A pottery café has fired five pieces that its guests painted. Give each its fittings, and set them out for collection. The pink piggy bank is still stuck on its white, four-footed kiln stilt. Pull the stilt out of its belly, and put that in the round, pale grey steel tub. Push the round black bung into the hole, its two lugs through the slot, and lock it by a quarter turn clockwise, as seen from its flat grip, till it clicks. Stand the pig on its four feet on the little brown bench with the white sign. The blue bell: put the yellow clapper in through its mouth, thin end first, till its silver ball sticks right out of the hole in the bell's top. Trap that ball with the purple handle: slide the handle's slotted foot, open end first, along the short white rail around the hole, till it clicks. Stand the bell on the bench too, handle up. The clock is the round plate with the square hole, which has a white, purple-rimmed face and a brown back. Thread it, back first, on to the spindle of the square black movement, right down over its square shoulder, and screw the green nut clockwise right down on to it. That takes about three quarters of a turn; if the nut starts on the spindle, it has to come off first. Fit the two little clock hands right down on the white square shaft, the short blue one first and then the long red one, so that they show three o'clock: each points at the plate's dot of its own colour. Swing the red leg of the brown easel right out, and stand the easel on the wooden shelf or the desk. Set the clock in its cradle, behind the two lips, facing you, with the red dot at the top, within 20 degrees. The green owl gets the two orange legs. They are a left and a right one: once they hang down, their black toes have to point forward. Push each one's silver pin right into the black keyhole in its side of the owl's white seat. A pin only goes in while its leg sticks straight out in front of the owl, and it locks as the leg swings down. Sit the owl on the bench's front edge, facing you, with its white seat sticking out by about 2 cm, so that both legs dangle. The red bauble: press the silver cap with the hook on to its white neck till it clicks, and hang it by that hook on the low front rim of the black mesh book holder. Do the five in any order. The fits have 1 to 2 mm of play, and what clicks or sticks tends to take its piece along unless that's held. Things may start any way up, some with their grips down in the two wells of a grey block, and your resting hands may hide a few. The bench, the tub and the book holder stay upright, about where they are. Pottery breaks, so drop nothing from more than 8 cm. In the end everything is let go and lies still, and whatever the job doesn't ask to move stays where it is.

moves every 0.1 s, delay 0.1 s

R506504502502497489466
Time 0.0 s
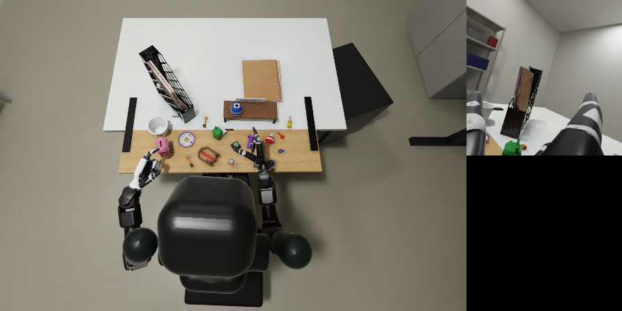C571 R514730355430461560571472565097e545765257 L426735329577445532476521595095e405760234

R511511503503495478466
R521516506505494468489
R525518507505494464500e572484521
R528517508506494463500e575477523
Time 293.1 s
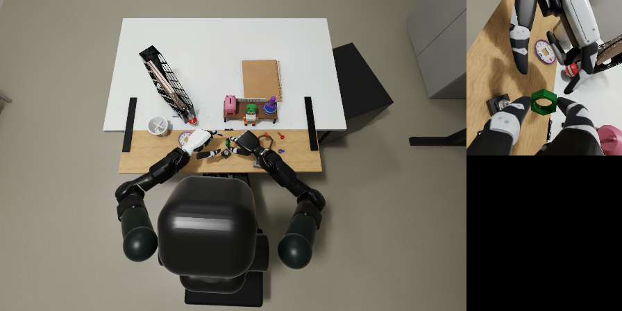C571 R496746352424557531484437576027e582744286 L488748354593537502510469595056e398743293

L507502497
L507503497499499500500
L506503498e514512493
L506502498e515514491
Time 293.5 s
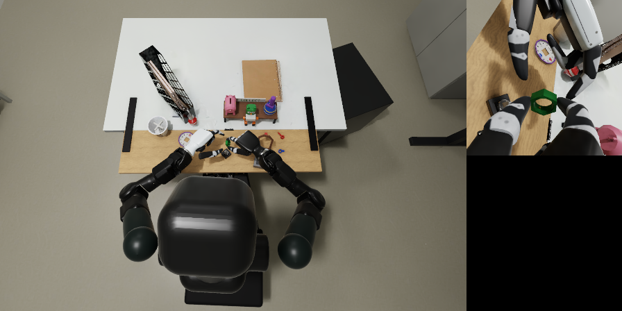C571 R496746352424557531484437576027e582744286 L490748354593537503509469595056e401745292

L504501498499501498460
L501501498499501499460
L499502500499500500473
L499502500499499500488
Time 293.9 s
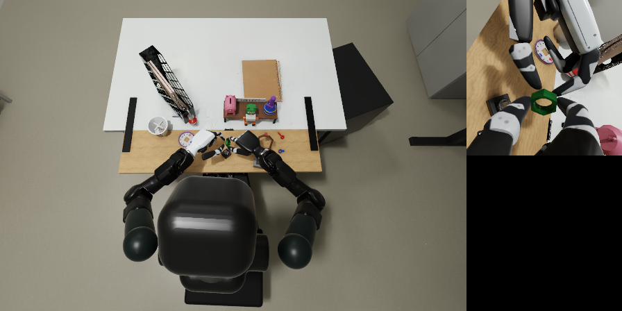C571 R496746352424557531484437576027e582744286 L492748353593536502510469595008e404748291

hold
hold
hold
hold
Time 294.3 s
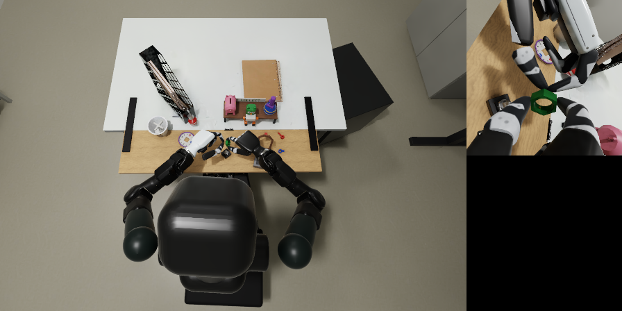C571 R496746352424557531484437576027e583743287 L492748353593536502510470595000e404748290

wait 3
R507505500500498489490
R514511501500496479490
R519511506501495473490
R523511510502495469490e503471529
R521510509502494468490e496473529
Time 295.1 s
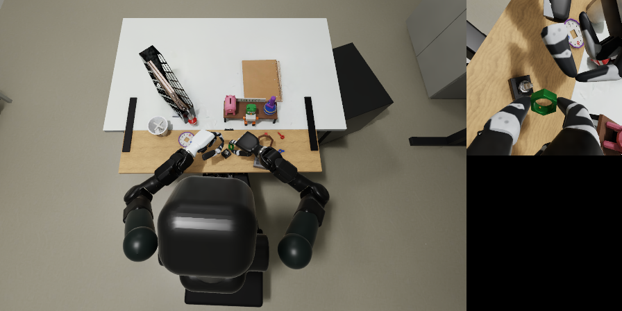C571 R503756351448582524458452577027e584736294 L492748353593536502510470595000e404748290

R514509506501492470490
R513510506501492470490
R515509510502493470490
R513508509501493471490
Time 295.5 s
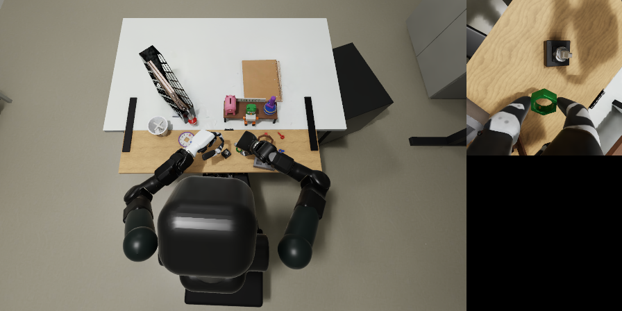C571 R512765351488598517434479573027e581726304 L492748353593536502510470595000e404748290

R512509508501493471490
R505511508502494479490
R500515507502495486490e481485515
R499519502501498493490e489491509
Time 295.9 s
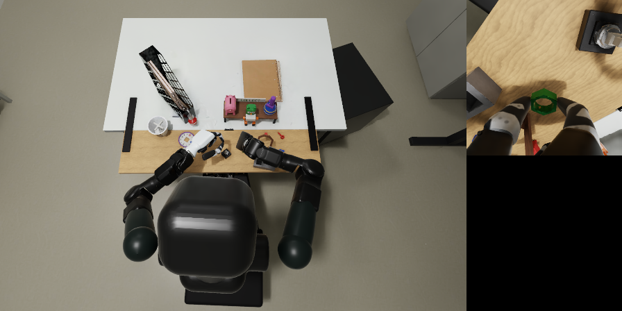C571 R517773352519597516426504567027e575720311 L492748353593536502510470595000e405748290

R497516502
R497510501500500501490
R498508499
R498506499
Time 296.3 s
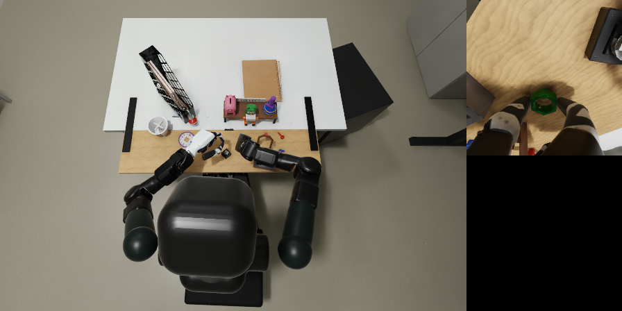C571 R517777353521596517426504567027e573719313 L492748353593536502510470595000e405748290

R498506500e499496502
R499504500e499495503
hold
hold
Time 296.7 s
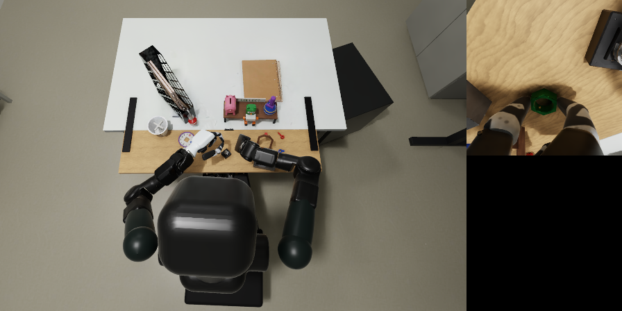C571 R516778353521596517425504566027e573718313 L492748353593536502510470595000e405748290

hold
hold
R500501500500500500522 L484500500
R500501499500500500522 L468500501
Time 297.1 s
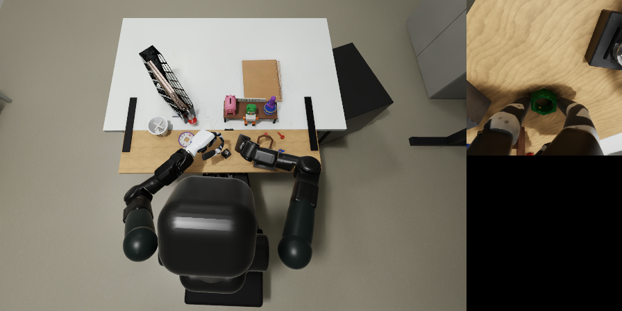C571 R516778353520596517425504566027e573718313 L491748353593536501510470595000e403748289

R500501500500500500515 L462503502
R500500500500500500505 L464504503e482499484
R496479504498501501500 L474503501e491502486
R492457508496502503500 L481503501
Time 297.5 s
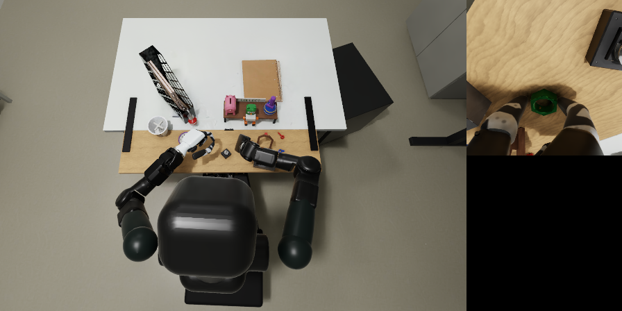C571 R516778353520597515426505567032e573717314 L480748354593535501510470595000e397747286

R473461505489505512500 L489502500
R456475499482508519500e482487511 L494502500
R457490493481508519500e481495507 L498501500
R462492493484506516500
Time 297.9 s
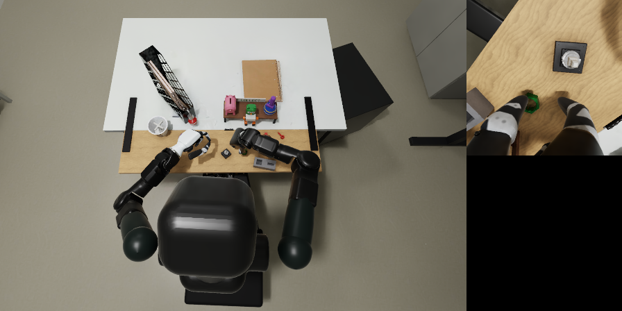C571 R506768352501600493432506573032e570713317 L477748354593536502509470595000e396747284

R472490496489504512500 Le505505497
R479492497493502509500 Le506506497
R488495498497500505500
R495498499e499496502
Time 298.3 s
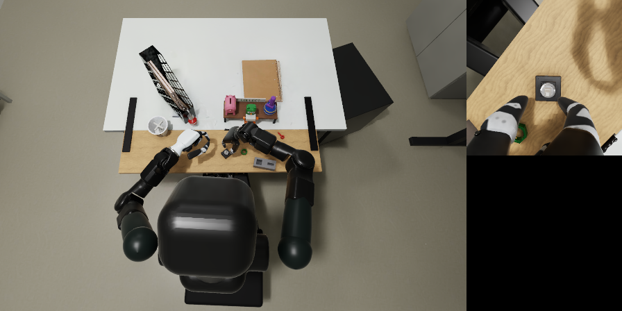C571 R496765351485597480435505576032e565714318 L476748354593536502509470595000e396748283

R498498500e500495502
R500497502
R499496503
R499496502
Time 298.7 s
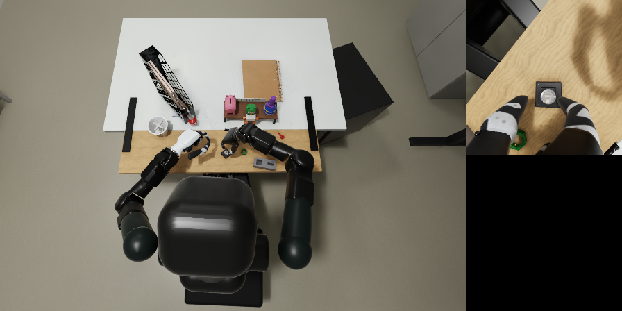C571 R495766349484596478435506575032e565713318 L476748354593536502509470595000e397748283

R500498501
hold
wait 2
R500506499
R501512498500501500500
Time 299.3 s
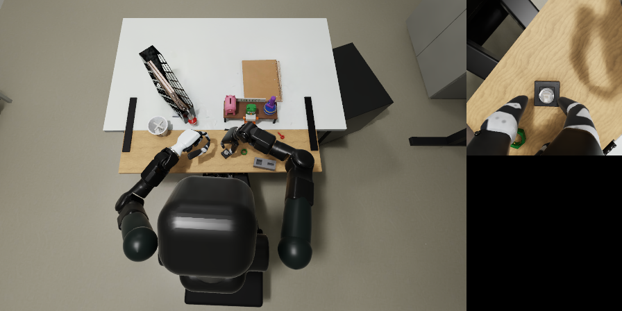C571 R495765350483596479435505575033e565713318 L476748354593536502509470595000e397749283

R501514498
R502514497
R502511497
R500510497
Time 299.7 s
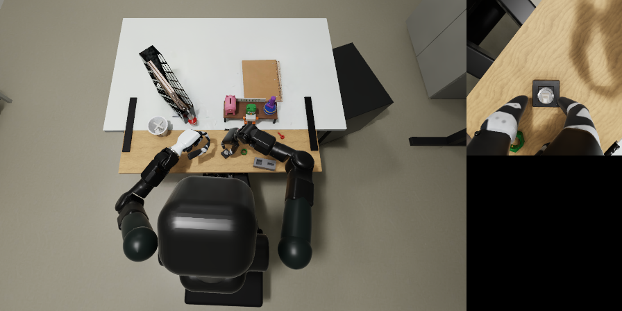C571 R495768350483596480435504576033e565715317 L476748354593536502509470595000e397749283

R500510498e499499501
R499511498e499499501
R500507499
R499505500
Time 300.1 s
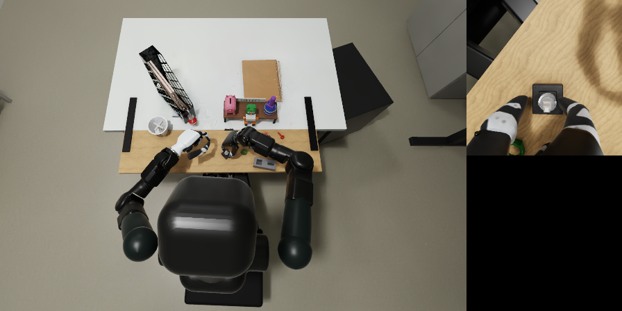C571 R495772349483596479435505576033e565716317 L476748354593536502509470595000e397749283

R499504499
R500503499
R500502499
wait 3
R499501499500500499500
R498500498501500498500
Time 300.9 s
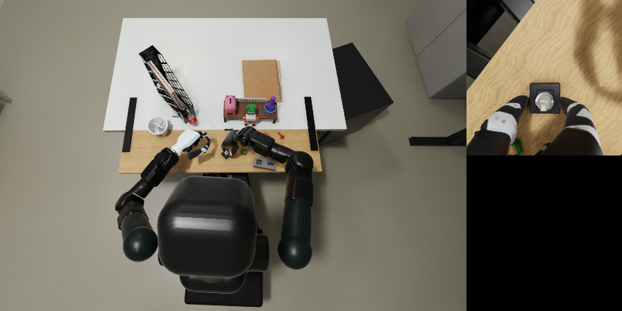C571 R495772350483596480435505576033e565716317 L476748354593536502509470595000e397749283

R499499498501499498462
R500499499500499499462
R500499499500500499487
R500499500500500500487
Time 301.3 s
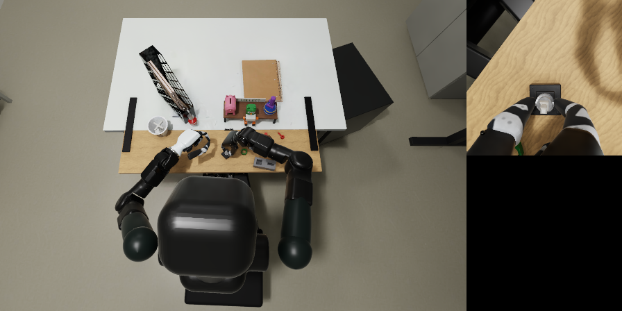C571 R495773349484597480436506576019e565716317 L476748354593536502509470595000e397749283

R500499500500499500487
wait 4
R503481500500501501490 L504499504505505502540
R506462501500502502490 L508498508511510504540
R517455503500507514490 L513496509510509503538
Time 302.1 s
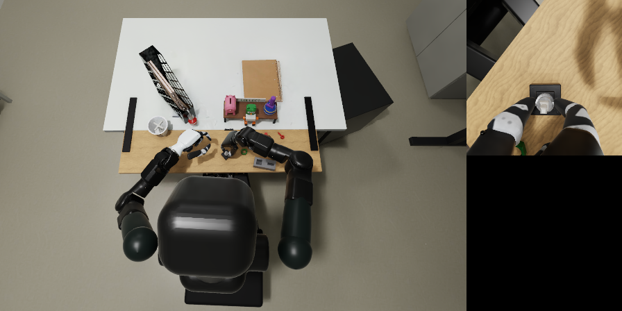C571 R494767347483596478435506576019e569715316 L478749355593538498516464592031e397748285

R534459507501512524490 L518496506507507502522
R543474506500516528490 L517496501503503501510
R543488502497517528490 L515497498
R532496498496516528490 L508498499
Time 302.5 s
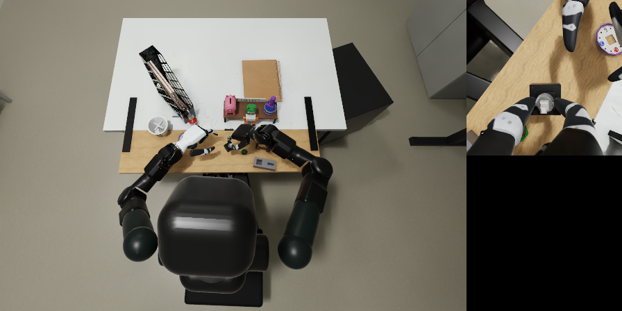C571 R501750351449585487449482584019e583716309 L482748356592540496522460589049e399747289

R523499497496516529490 L505498499
R509502494496515530490 L502498500
R500505493496515530490
R491509492495513530490
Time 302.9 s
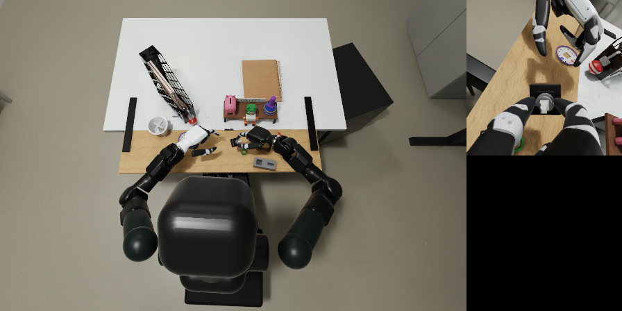C571 R507744353417556503479464591019e593729293 L484748356592540496522460589049e400747289

R485511493495512529490
R480513494495511525490
R478513495496509521490
R478510495497506516490
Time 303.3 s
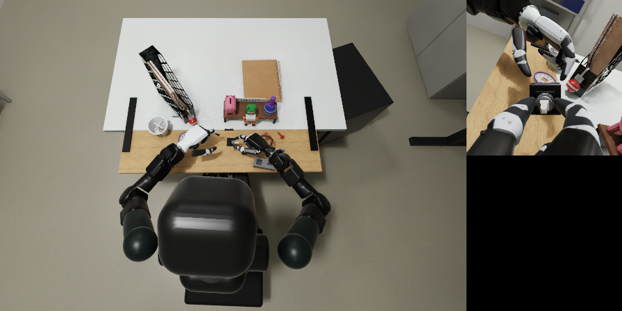C571 R501745352404520517509462592019e585746281 L484748356592540496522460589049e400747289

R480508497498505512490
R488504498499503507490
R495502498499501503490
hold
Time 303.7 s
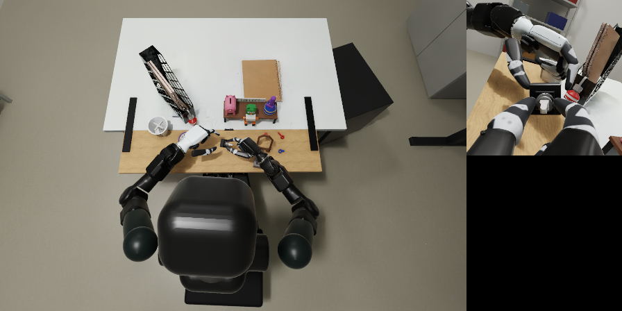C571 R495746351403510520516465592019e578751277 L484748356592540496522460589049e400747289

hold
R502501501
R502501501
hold
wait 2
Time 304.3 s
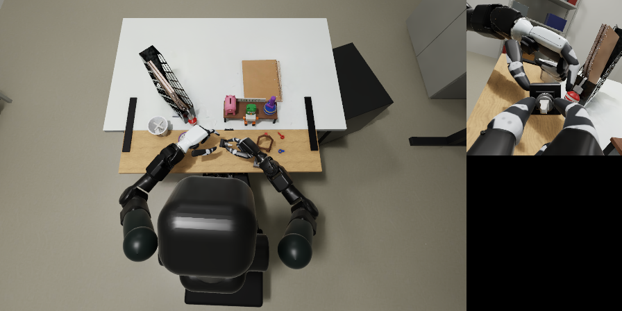C571 R495746351403509521516465592019e577752277 L484748356592540496522460589049e401747289

hold
L506503497500502493500
L510505495499503488500
L510507495497503488500
L508506496498501493500
L508502498
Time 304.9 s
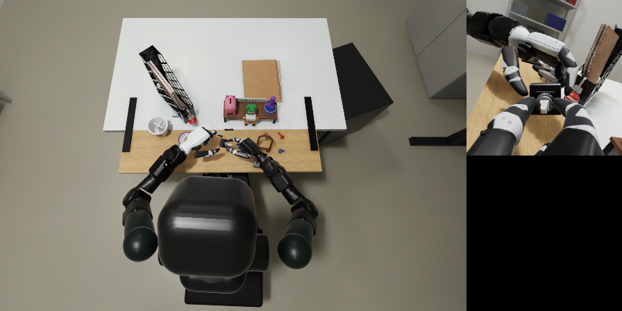C571 R495747351403509521516465592019e577752277 L487748354595529492520457588050e403750288

L508500498
L507499499e500498504
L506499499e498497504
L505499498
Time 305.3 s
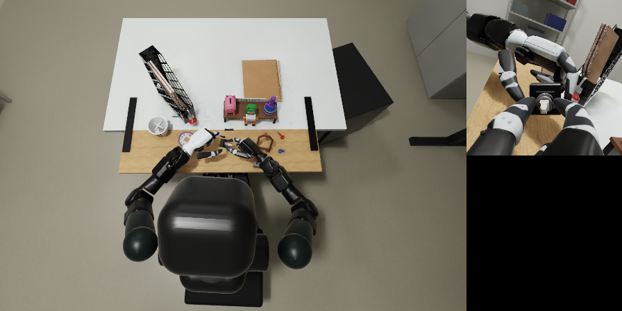C571 R495747351403509521516465592019e577752277 L491749353596527492519458589050e405751288

L503498500
L502499500500500500460
L500499500500500500460
L500499500500500500469
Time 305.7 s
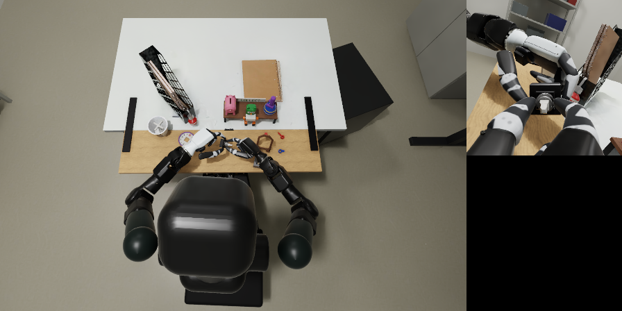C571 R495746351403509521516465592019e577752277 L492749353596527492520458589037e405750288

L500500500500500500469
L500500500500500500469
L499499500
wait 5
R500500500500500500529
R500500500500500500529
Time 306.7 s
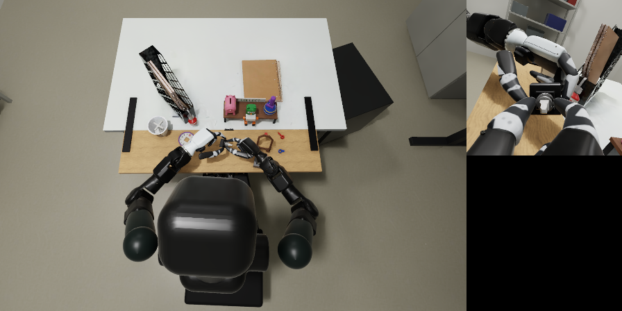C571 R495746351403509521516465592019e577752277 L492749353596527492519458589037e405750288

R500500500500500500515
R500500500500500500506
hold
hold
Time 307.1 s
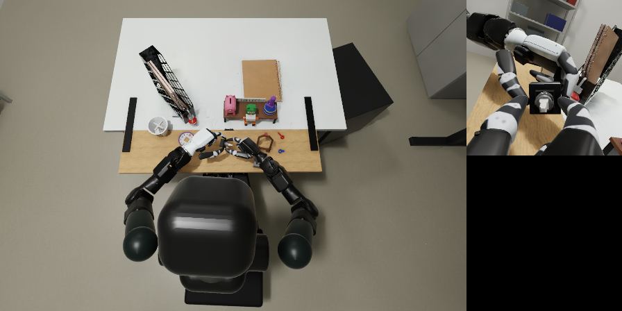C571 R495746351403509521516465592033e578751278 L492748353596527492520458588037e405750289

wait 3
R499480498500500499500
R498459496500499498500
R491446499501495488540 L490482507500499499490
R484444507503492477540 L479464514500498498490
R479445515509488472535 L466450514501496498490
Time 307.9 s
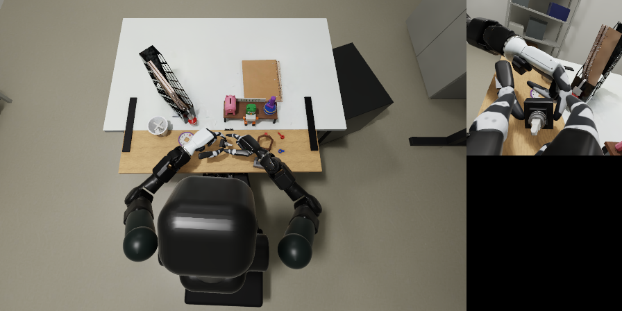C571 R494737351404523519511469594062e580746284 L490746353596526491520460589037e404749289

R476449520514485471522 L459444510502496498490
R474457521517483471511 L455448496502497499490
R471462520518483473500 L453453487502497500490
R469468517519480476500 L456464468
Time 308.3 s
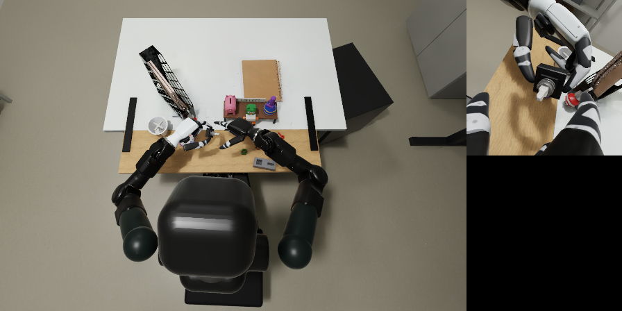C571 R485724357422562504472459587088e577719310 L474722355597522495514458590037e391741289

R468474514519478478500 L460475455501499502490
R468484512519478479500 L469493444500501503490
R468490511520477481500 L476505441500502504490
R467498508521476483500 L484514447499503504490
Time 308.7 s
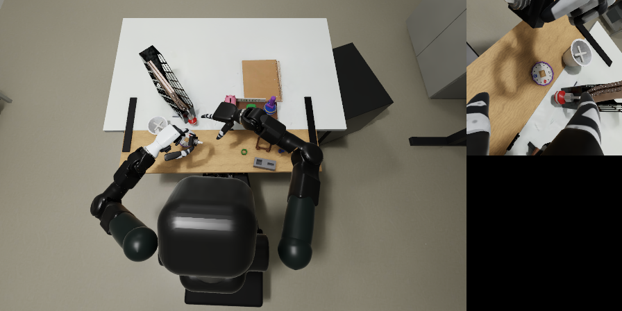C571 R475721363444583501435455561088e565699322 L462715336597524494516456588037e378736276

R466504506521476485500 L489517454499502503490e487502454
R466511502522477487500 L494516468498501502490e495505465
R467516501523477488500 L496515477
R468523498524477490500 L498509488
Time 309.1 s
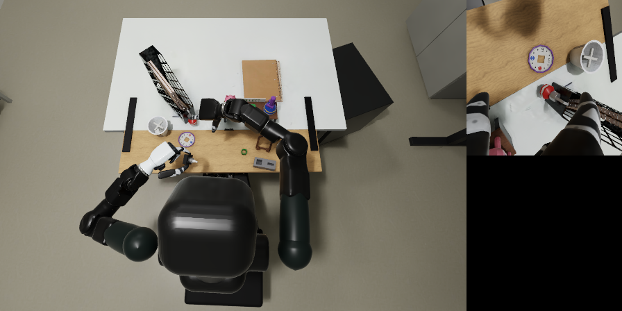C571 R467726366459591511414458528088e551691326 L459720323596527492519457588037e373736264

R469526499525478491500 L499503495
R472527497527479492500
R471529495528480493500
R473540491528482494500
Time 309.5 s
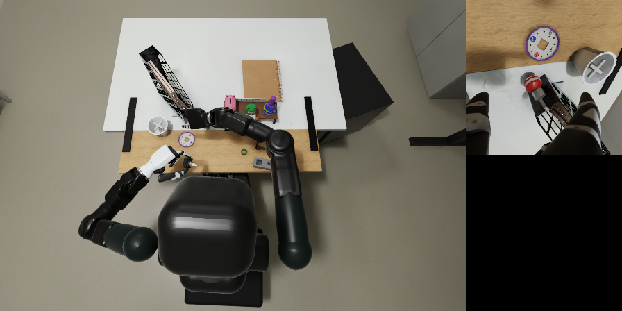C571 R456739370467586539406471482088e539687326 L458722321596527491520458589037e372736261

R474548487527483495500e477517495
R477552485525486496500e478525493
R478549487526488497500
R481545487522492500500
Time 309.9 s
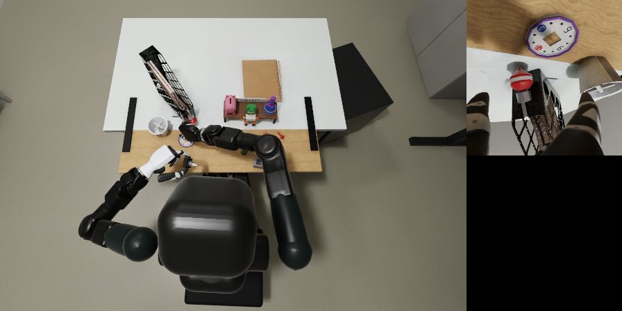C571 R450754370464569563410491458088e533694324 L458721321596527492519458589037e372736261

R487546487517495501500
R491535489511497502500
R493527491507498502500
R496515494504500501500
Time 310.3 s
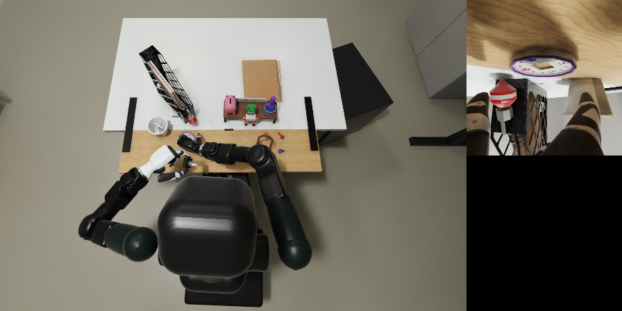C571 R445769367457551575414502450088e528707321 L458721321596527492519458589037e372736261

R498507496
R499502498
hold
hold
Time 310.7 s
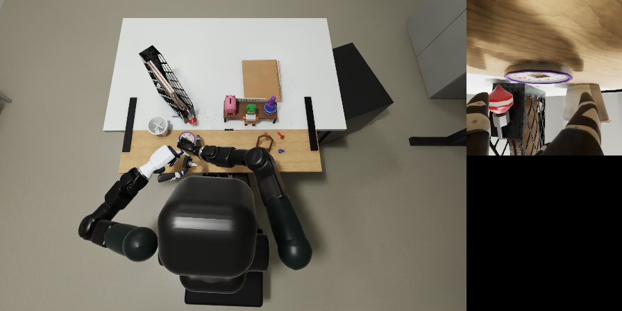C571 R444770366458550576413502450088e527709319 L458721321596527492519458589037e372736261

hold
hold
hold
R499505502
R498510504499499500500
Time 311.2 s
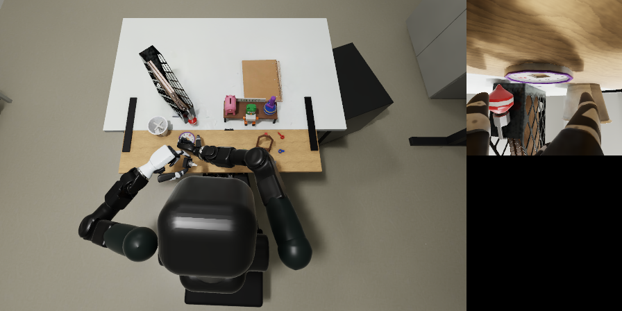C571 R444771367458550576413503451088e526710319 L458721321596527492519458589037e372736261

R497511503
R497510502
R498507500
R497506499e499511495
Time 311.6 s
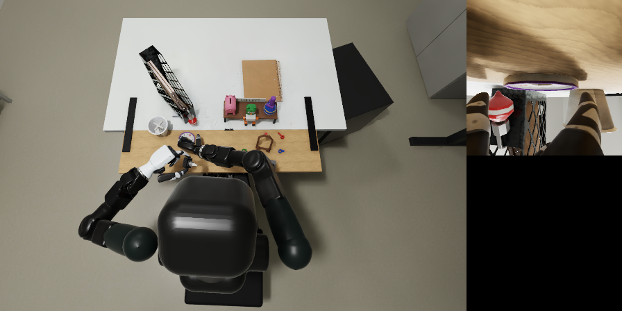C571 R444774368458550576413502450089e524713317 L458721321596527492519458589037e372736261

R497507501e498512494
R499510501
R499509500
R498506499
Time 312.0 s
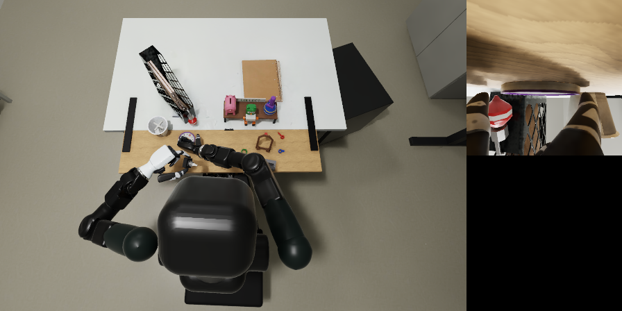C571 R443776370458550576413502450089e523716316 L458721321596527492519458589037e372736261

R498504499499499500460
R499502499500499500460
R500501499500500499460
R500501498499500499460
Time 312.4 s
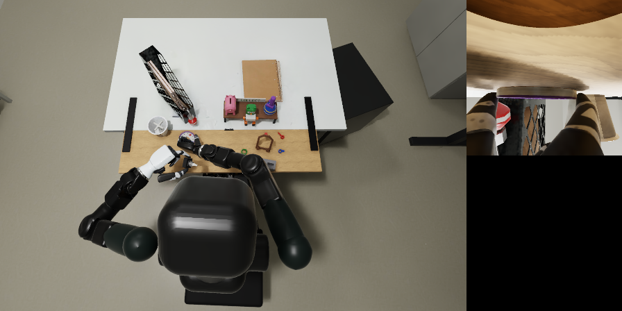C571 R443776370457550575414502450078e522717315 L458721321596527492519458589037e372736261

R500501499499500500460
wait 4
R501496501
R502491502
R502485502
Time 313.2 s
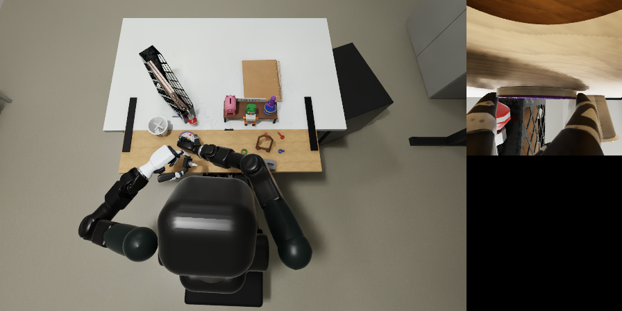C571 R442776369457551574414502449078e523716316 L458721321596527492519458589037e372736261

R502481503
R501478505
R501479506502501500460
R501485505501501500471
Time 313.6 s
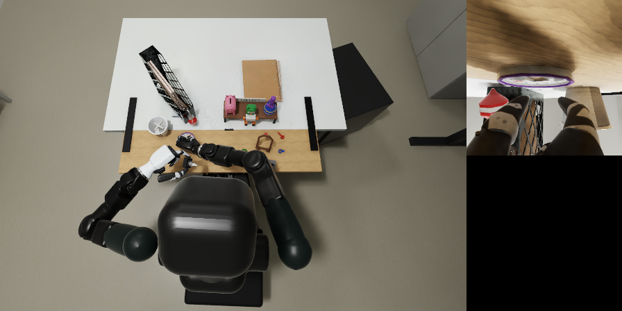C571 R442771368457551574414502449017e525712318 L458721321596527492519458589037e372736261

R500500500500500500487
R500500500
R499497500
R499497501
R500498502
R501501502497501499500
R501503503493502497500
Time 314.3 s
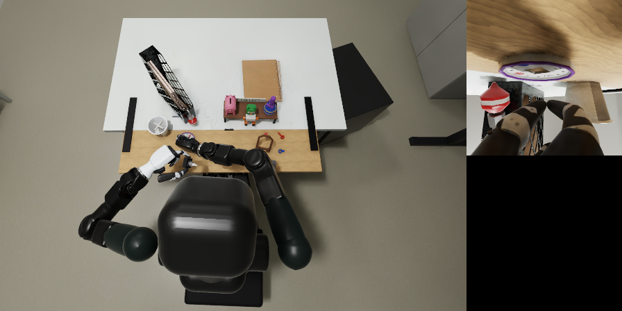C571 R443771368458554573414502449000e525711318 L458721321596527492519458589037e372736261

R501503504492502496500
R501501506493502496500
R497498502496501498500
R497498503497501499500
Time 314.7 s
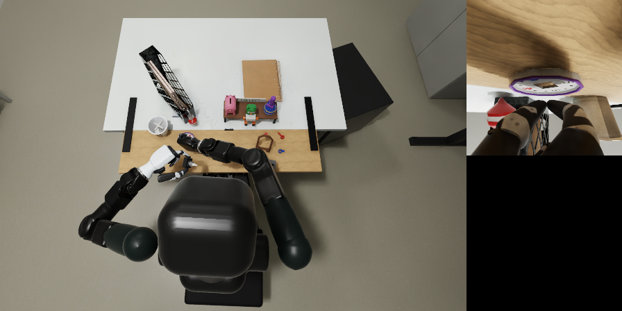C571 R445773369463564568413501451000e523710318 L458721321596527492519458589037e372736261

R499501503495501498500
R500502504494502497500
R499501503495502498500
R497501502
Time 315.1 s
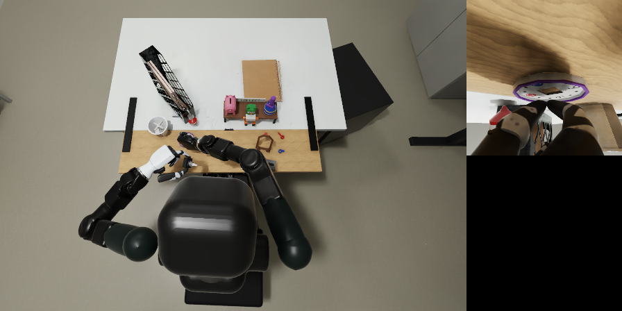C571 R446776370467571563412501453000e521709317 L458721321596527492519458589037e372736261

R497503500
R497505499
R497503499
R498504500
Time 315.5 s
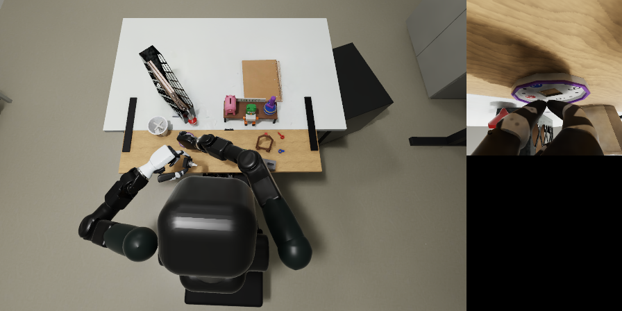C571 R446777370467571563411500454000e519710317 L458721321596527492519458589037e372736261

R499505500
R499505500
R498505500
R498502500
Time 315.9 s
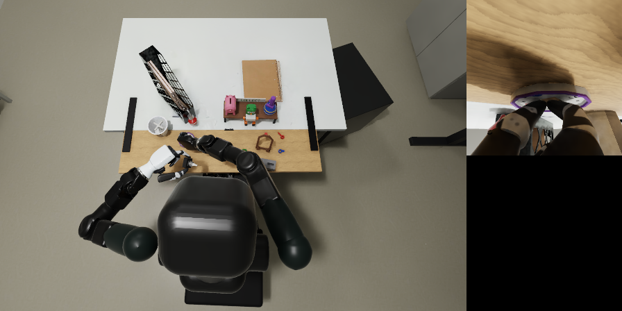C571 R446778370467571562411500454000e518712316 L458721321596527492519458589037e372736261

R498501499
hold
hold
R505499499
R511498497
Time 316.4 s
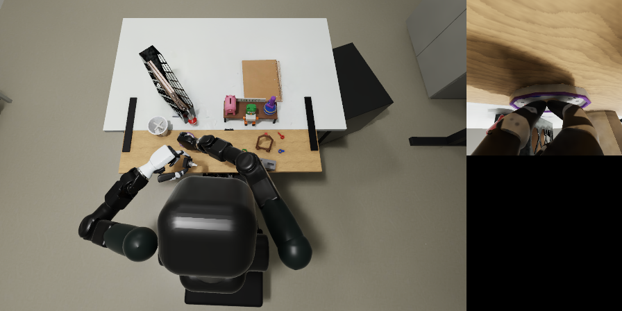C571 R445778370467571563411500454000e520712316 L458721321596527492519458589037e372736261

R523499495
R533501496502501499500
R541502495
R544503493
